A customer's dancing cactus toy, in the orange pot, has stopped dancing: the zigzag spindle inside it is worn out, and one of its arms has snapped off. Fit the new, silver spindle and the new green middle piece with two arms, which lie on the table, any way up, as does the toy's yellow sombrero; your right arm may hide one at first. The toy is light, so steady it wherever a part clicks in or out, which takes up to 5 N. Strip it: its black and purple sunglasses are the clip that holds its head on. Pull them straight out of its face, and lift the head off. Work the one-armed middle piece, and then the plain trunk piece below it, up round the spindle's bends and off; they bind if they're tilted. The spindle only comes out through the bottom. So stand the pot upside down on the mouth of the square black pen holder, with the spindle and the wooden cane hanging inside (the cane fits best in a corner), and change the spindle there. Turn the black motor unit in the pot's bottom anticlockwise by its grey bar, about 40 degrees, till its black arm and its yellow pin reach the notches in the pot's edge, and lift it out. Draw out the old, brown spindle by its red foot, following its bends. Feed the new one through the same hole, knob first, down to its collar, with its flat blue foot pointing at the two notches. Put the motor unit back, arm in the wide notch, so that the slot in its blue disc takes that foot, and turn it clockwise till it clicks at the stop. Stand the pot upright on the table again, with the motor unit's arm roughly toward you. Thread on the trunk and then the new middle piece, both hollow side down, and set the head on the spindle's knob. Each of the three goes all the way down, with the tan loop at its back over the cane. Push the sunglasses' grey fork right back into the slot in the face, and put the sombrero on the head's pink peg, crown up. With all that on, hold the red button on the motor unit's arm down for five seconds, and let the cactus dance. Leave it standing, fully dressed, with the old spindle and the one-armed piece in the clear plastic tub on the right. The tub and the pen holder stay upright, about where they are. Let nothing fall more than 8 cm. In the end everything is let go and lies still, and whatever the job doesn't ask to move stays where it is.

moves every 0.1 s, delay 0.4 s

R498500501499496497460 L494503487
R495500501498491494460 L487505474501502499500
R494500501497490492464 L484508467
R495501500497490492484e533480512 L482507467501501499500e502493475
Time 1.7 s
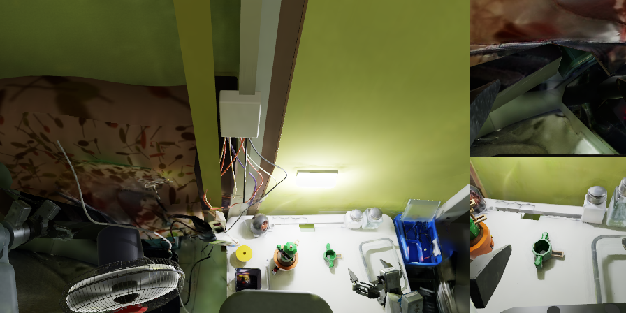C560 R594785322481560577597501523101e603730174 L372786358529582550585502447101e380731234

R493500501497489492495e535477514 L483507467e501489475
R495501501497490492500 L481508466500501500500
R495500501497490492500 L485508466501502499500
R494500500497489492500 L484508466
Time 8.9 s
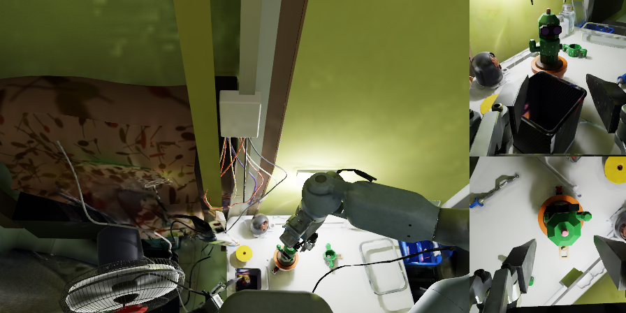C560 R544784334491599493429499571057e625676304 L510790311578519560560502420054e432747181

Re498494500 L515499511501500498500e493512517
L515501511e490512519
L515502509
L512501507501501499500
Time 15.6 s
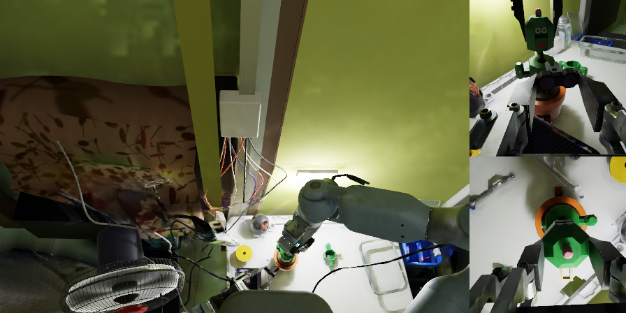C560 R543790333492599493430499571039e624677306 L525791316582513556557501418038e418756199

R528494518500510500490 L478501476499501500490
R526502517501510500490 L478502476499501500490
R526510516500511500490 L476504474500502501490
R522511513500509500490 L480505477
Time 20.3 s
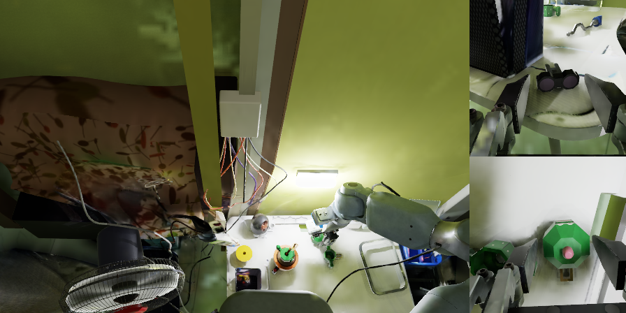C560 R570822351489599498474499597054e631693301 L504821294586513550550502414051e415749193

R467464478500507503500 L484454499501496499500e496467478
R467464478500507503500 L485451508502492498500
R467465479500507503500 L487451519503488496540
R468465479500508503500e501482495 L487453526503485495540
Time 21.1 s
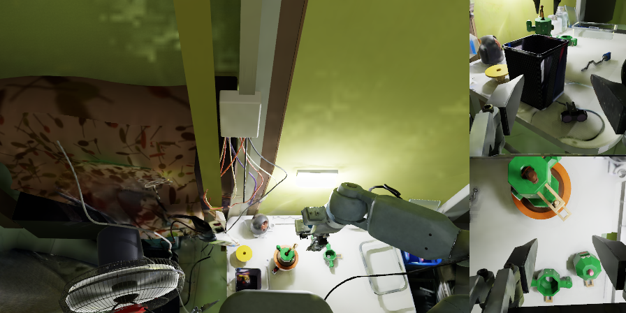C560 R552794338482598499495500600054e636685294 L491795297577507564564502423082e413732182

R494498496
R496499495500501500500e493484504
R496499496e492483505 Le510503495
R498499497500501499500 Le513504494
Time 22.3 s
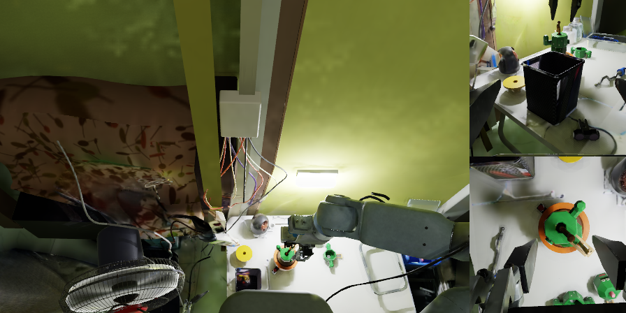C560 R543791332480598501500499600054e630673297 L490792297575507566566502425100e420731177

hold
R497514500
R493528499
R495522496e486498516
R497516498e484490514
R499516502
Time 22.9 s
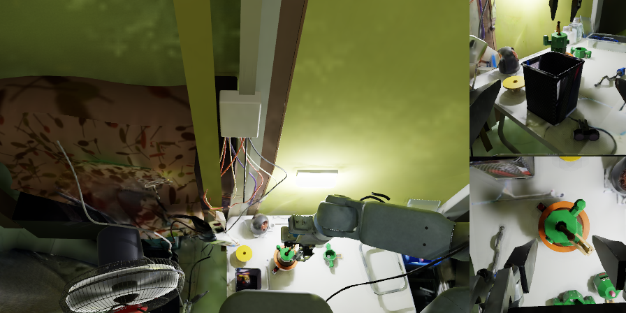C560 R543792332480598501500499600054e630673298 L490792298575507566566502425100e421731177

R500514500
R499508499e487490509
R499503501e488487507
R503501502
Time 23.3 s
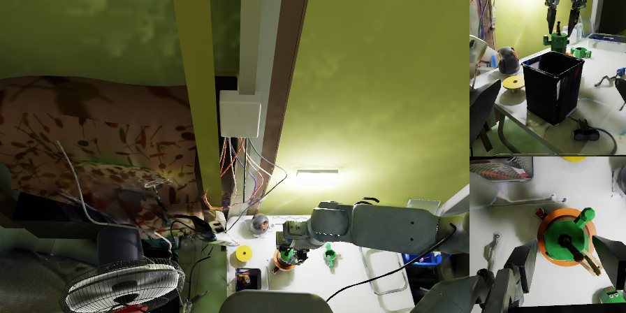C560 R540801331480598501500499600054e624672304 L490792298575507566566502425100e421731177

R502501501500500500460
R501500501500500500460
R501500501500500500460
R501500501500500500461
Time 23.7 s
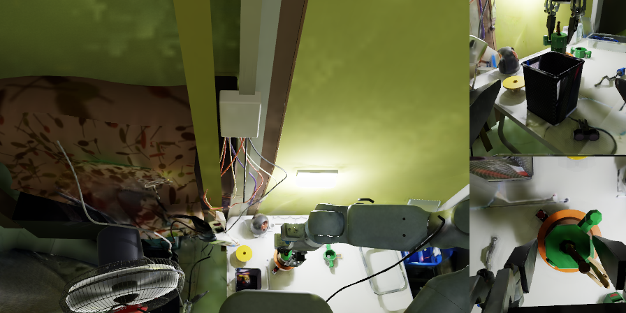C560 R540803331480598501500499600054e621671307 L490792298575507566566502425100e421731177

R501500500500500500461
R501500500500500500461
R502496502
R504491504
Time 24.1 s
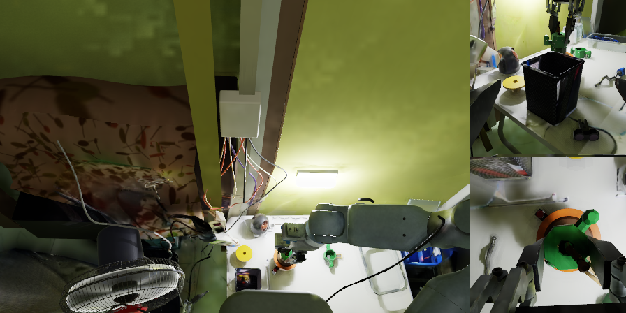C560 R540803331480598501500499600039e621670306 L490792298575507566566502425100e421731177

R506489507e492479498
R506490507e488475499
R505489506
R502487503
R499479501
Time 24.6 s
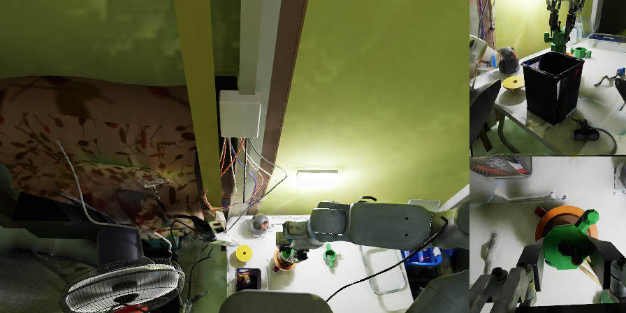C560 R541801332480598500500500600039e621669305 L490792298575507566566502425100e421731177

R499473499e491471489
R507470500e493466483
R517470499500498499490
R528480499500497500490
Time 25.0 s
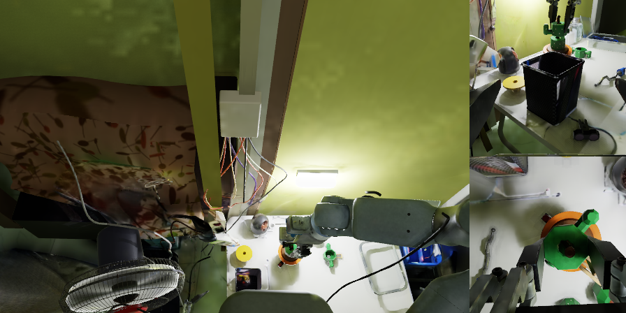C560 R543795333480598500500500600039e619659302 L490792298575507566566502425100e421731177

R532488500501496500490
R535494498500497500490e512493477
R534500499500497500490
R536507500500497500490
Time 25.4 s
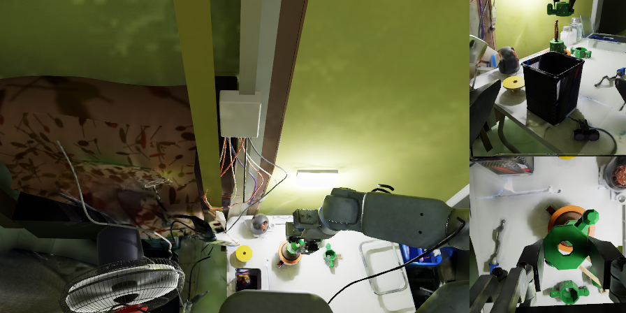C560 R547785334480598500498499600039e619651296 L490792298575507566566502425100e421731177

R534509499500498500490
R533511500500498500490
R533514500500497500490
R534515499500497500490
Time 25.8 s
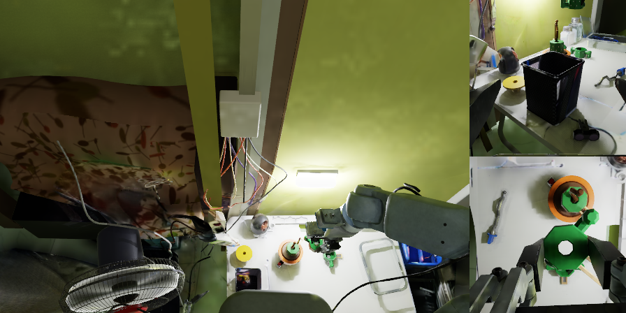C560 R563784333480598499491499600039e625649287 L490792298575507566566502425100e421731177

R520510499e510510494
R520510499499499500490e510511494
R526513500500497500490
R534516499500497500490
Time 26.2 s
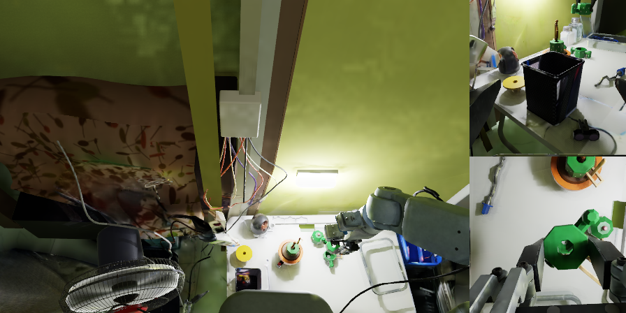C560 R576789333480598499486498599039e629652283 L490792298575507566566502425100e421731177

R521510498
R521510499499499500490
R527513499500497500490
R535517499500497500490
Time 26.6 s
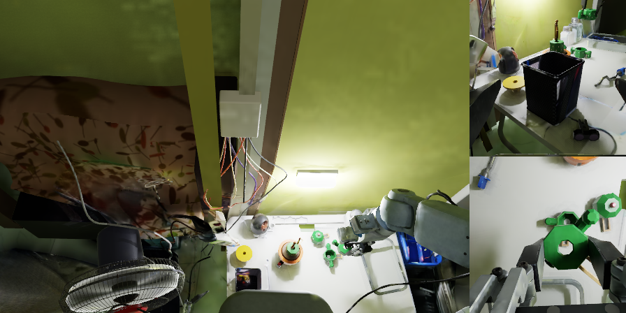C560 R585793333480598498483499599039e633655281 L490792298575507566566502425100e421731177

R521510499
R521510500499499500490
R527513499500497500490
R535517499500497499490e509515495
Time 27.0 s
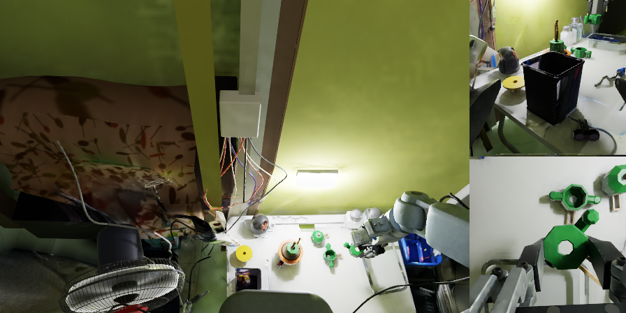C560 R596798333480598497478499598039e635659280 L490792298575507566566502425100e421731177

R521510499e507511496
R520509500500499500490
R526512501500497501490
R535517499500497500490
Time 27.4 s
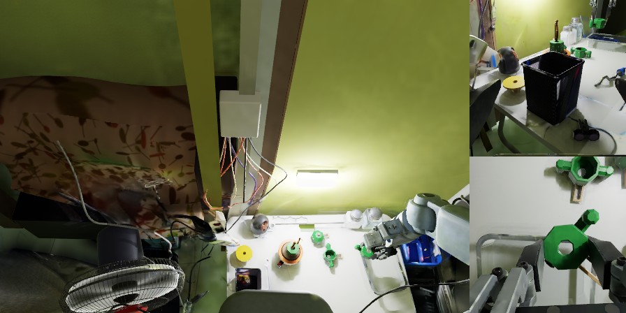C560 R607803333481598496474499597039e637662279 L490792298575507566566502425100e421731177

R523511500
R514514500
R511518501500499500490
R512519499
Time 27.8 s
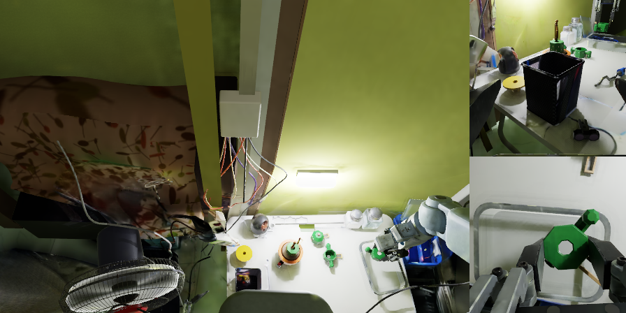C560 R617808333480598495470499595039e639667279 L490792298575507566566502425100e421731177

R507511501
R502510501
R499511502
R499511500
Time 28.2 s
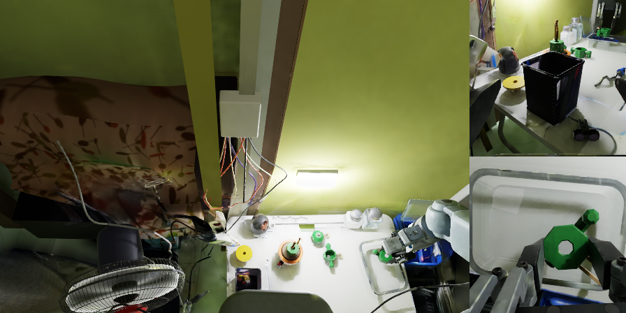C560 R622813332481598495470499595039e640670281 L490792298575507566566502425100e421731177

R500509500
R499508501
R499507501
R499506501
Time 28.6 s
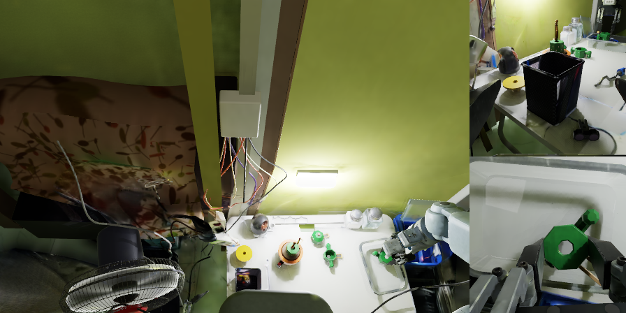C560 R623818332481598495470499595039e639673284 L490792298575507566566502425100e421731177

R499507501
R499506501
R499503501
hold
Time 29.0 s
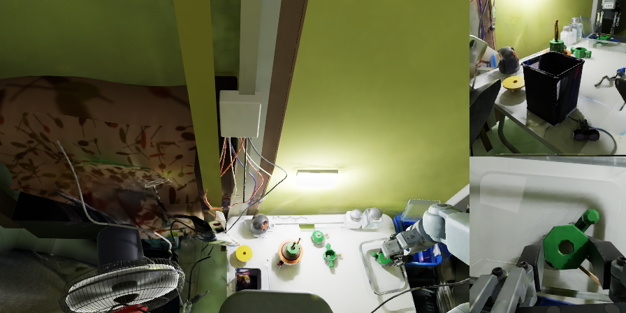C560 R623821332481598495470499595039e639674285 L490792298575507566566502425100e421731177

hold
hold
hold
R499500500500499500514
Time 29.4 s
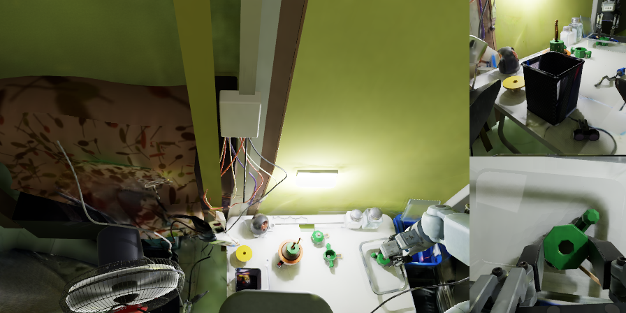C560 R623822333481598495470499595039e638675287 L490792298575507566566502425100e421731177

R499500500500499500513
R500500500500500500512
hold
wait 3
R498480500
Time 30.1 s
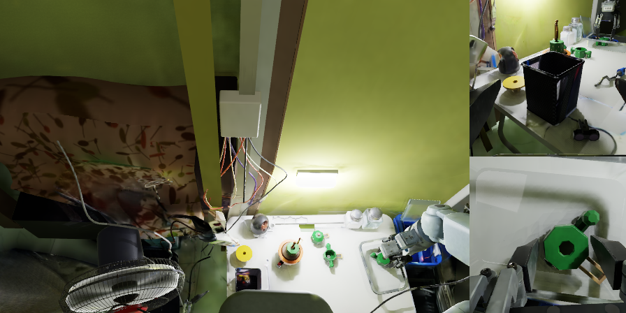C560 R623823333481598495469499595051e639674286 L490792298575507566566502425100e421731177

R496460501
R483463508502497500500
R472476510502495499500
R473485505500495499500
R472486507500495500500
R470488508501494499500e494493507
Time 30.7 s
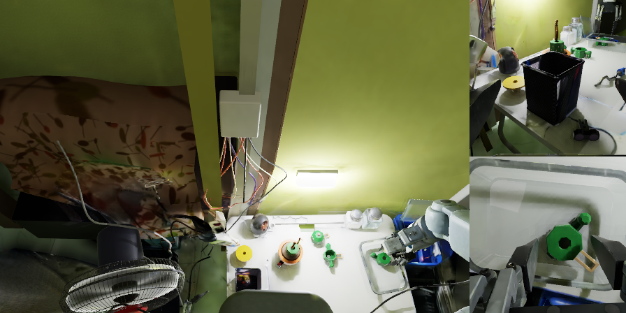C560 R621811334482598496468498595052e639670283 L490792298575507566566502425100e421731177

R468488510501494499500e493494508
R467487509501494499500
R467487509501494499500
R467488508501494499500
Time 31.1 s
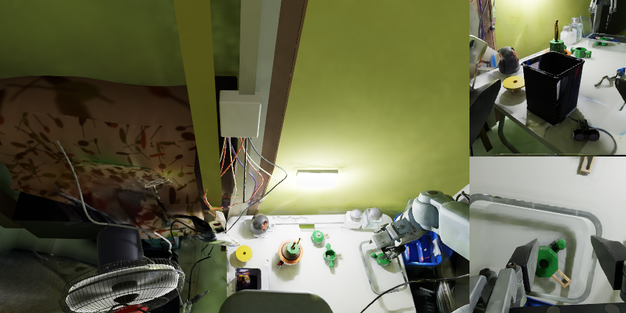C560 R609806337483598495461498592052e636665284 L490792298575507566566502425100e421731177

R468488508501494498500
R466489506501494498500
R468490505500495499500
R467491501500495499500
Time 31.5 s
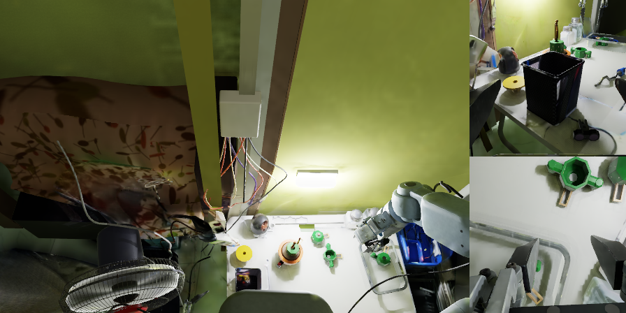C560 R598802340485599495455498589052e632662288 L490792298575507566566502425100e421731177

R466493499501494499500
R466494497500494499500e490498510
R467495495500494499500e490499511
R465496492500494499500
